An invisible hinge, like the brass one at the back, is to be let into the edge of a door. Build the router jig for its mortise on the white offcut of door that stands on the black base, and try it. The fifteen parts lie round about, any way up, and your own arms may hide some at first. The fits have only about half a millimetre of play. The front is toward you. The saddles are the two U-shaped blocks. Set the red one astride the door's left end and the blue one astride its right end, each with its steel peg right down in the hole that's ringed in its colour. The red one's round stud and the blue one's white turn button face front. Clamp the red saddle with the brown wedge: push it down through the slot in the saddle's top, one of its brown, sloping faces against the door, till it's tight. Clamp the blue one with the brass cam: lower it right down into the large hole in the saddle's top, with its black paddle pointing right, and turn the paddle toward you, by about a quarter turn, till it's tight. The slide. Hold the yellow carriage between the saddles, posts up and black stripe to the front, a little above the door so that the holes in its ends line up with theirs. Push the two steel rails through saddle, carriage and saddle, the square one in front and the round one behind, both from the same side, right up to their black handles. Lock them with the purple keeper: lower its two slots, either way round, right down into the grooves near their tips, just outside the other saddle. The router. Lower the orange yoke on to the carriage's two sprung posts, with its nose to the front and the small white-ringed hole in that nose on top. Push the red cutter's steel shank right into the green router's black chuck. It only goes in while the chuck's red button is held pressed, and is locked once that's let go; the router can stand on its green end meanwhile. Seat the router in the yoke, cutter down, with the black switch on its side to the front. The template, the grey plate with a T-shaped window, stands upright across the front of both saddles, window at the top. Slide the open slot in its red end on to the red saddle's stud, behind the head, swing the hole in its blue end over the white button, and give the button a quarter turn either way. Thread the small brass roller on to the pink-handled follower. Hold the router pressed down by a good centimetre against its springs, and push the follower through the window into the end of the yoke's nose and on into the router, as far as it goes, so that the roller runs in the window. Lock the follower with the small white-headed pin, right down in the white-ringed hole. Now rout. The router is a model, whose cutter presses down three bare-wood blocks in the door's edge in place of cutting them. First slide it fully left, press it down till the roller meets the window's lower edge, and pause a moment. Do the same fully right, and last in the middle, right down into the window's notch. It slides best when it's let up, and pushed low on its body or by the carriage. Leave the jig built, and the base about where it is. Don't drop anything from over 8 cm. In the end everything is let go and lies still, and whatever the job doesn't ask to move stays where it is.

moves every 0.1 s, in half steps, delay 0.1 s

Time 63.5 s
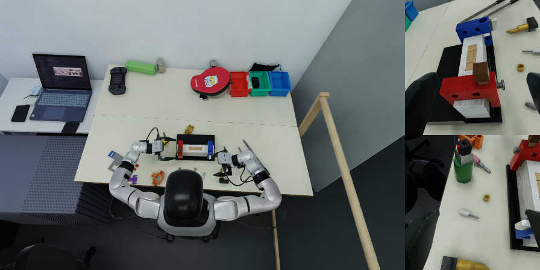C562 R520750342419559498492492599081e574718298 L477748362594530514505530405080e423729312

R557538481492508508500 L498500502
R557546481492508506500
R553550482492508506500
R551552480492508504500 L496500502
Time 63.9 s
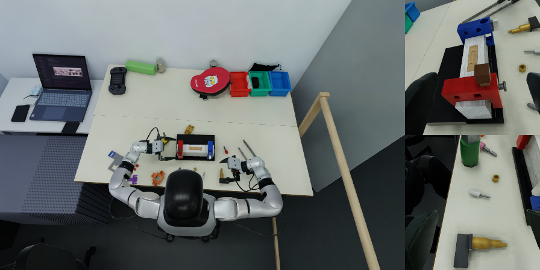C562 R530757339416555499498498600081e574720293 L477747363594530515505531405080e423728312

R547552480492508502500
R541546482492506502500
R535540482492504502500
R525530485494502500500
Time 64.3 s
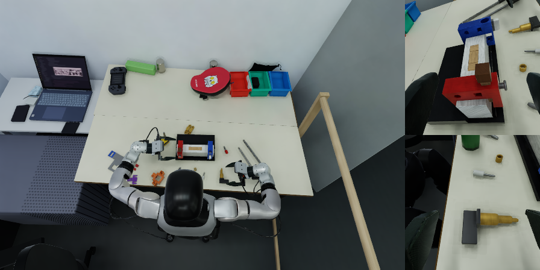C562 R537764337415552501502501600081e573724291 L477747363594530515506531405080e423728312

R521526485494502500500
R517524485494502500500
R517524485494502500500e500498504
R515522485494502498500e502494506
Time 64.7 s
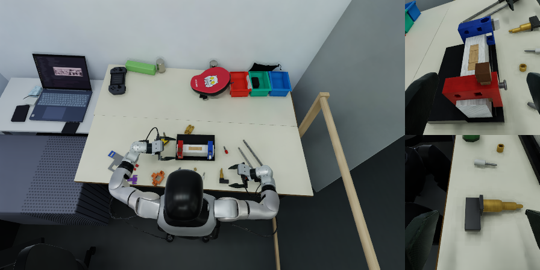C562 R540768336414551502503503600081e572727291 L477747363594530515506531405080e423728312

R513518487494502502500
R511518487494504502500
R514516489494504502500
R510512490
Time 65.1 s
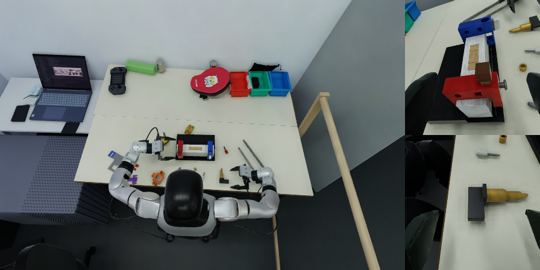C562 R542771335414551502504504600081e572727292 L477747363594530515506531405080e423728312

R506508490
R502504492
R502504492
R502504492
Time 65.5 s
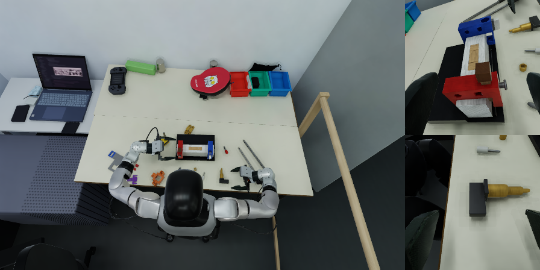C562 R543771334414551502505505600081e572728292 L477747363594530515506531405080e423728312

R502504492
R500504494
R500502496
hold
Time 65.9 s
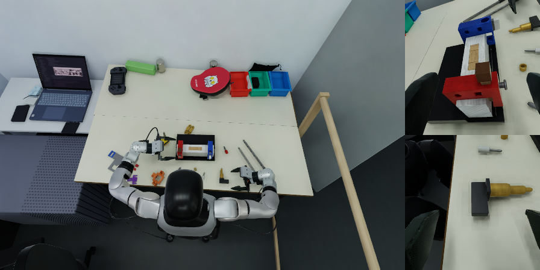C562 R543772334414551501505506600081e572728292 L477747363594530515506531405080e423728312

hold
hold
hold
R490512500500500498460
R482520501500498498460
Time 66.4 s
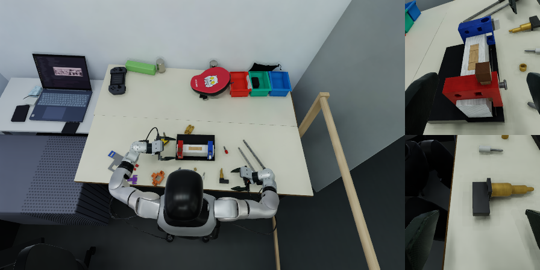C562 R543772333414551501505506600075e572728292 L477747363594530515506531405080e423728312

R478528499500498496466
R480526499500498496485
R484520501500498496495
R488516499
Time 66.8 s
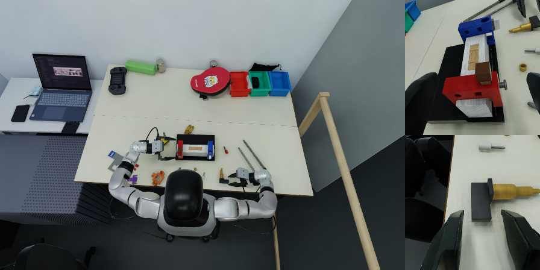C562 R540776333414551501505506600034e571730292 L477747363594530515506531405080e423728312

R488514499
R488514499e498498510
R486514501e499498512
R486514501
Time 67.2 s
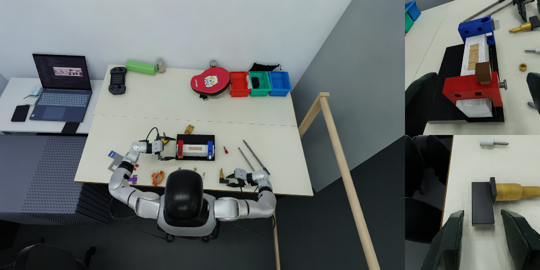C562 R537778333415552500504506600034e571730293 L477747363594530515506531405080e423728312

R492510500
R496504500
hold
hold
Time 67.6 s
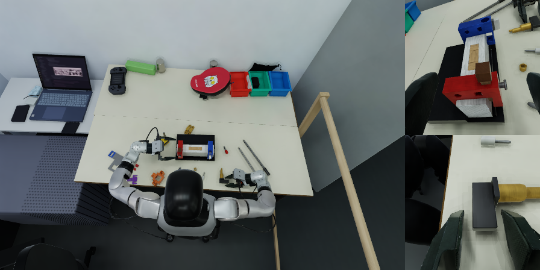C562 R536779333415552500505507600034e571730294 L477747363594530515506531405080e423728312

hold
R498502502500498500466
R498502502500498500466
R500502500500500498481
R500502498500498498481
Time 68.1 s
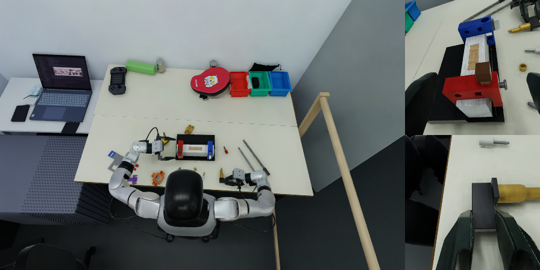C562 R536779334415552501505506600020e570730294 L477747363594530515506531405080e423728312

R500502496500498498481
hold
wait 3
R500484500500500496490
R502466500500498490490
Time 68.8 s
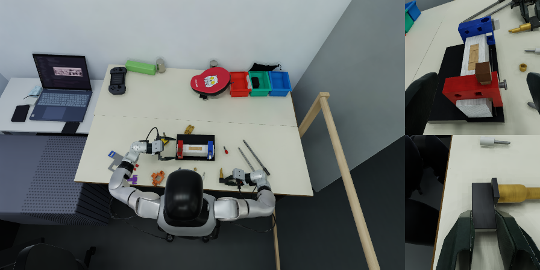C562 R536779333415553500504506600020e571729294 L477747363594530515506531405080e423728312

R500460500501496478490
R494462504503494468490
R492470506502492462490
R492474508504492460490
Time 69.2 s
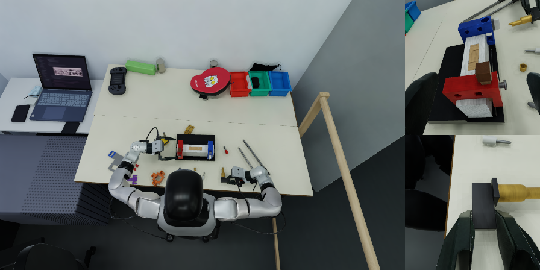C562 R538773333425566498502506600020e574720293 L477747363594530515506531405080e423728312

R496476510504494458490
R500478510502494456490
R503480512502494456490
R505484512502494456490
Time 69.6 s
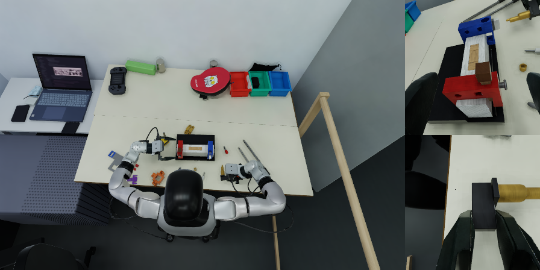C562 R538769335445583496498503600020e575711294 L477747363594530515506531405080e423728312

R508486510502494454490
R508486510502494454490
R509490512502494454490
R509492514502496454490
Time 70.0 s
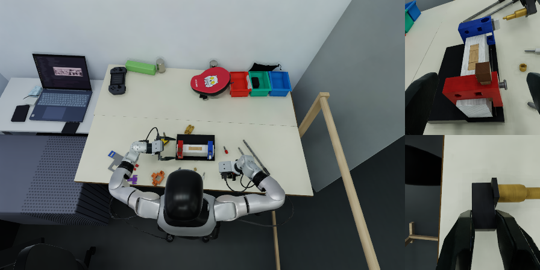C562 R538766337470595495494503600020e574710299 L477747363594530515506531405080e423728312

R511494514504496454490
R513496511504496452490
R513500511504496452490
R513502513504496452490
